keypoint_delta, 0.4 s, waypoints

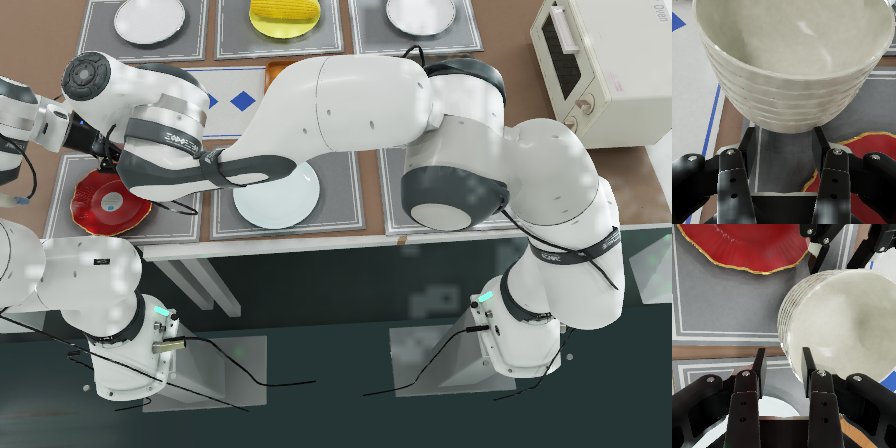R -327 806 499, -4 98 21, -14 -22 97, 31. L -411 889 565, 74 67 3, 5 -1 -100, 47. Camera 931, 0 91 41, 100 0 0

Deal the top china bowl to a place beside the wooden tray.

R492514507503501505503495513 L500500498501499507501499498
